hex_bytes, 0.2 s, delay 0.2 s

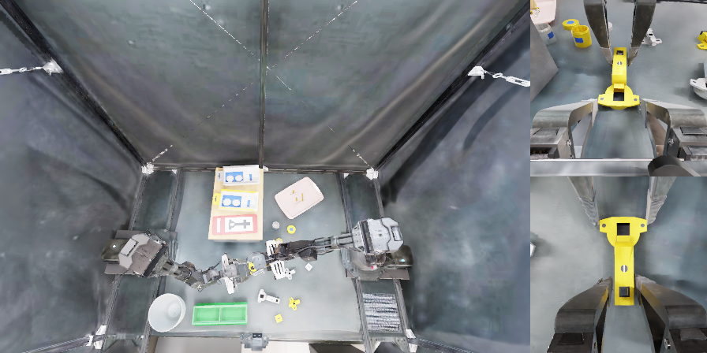R 28 1107 119, -46 88 -13, -26 1 97, 18. L -43 1117 101, 82 52 24, 27 1 -96, 49. Camera 1135, 2 90 44, 100 -3 0

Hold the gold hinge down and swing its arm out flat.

8127FA7FA800800800C9A800800800800800800E40
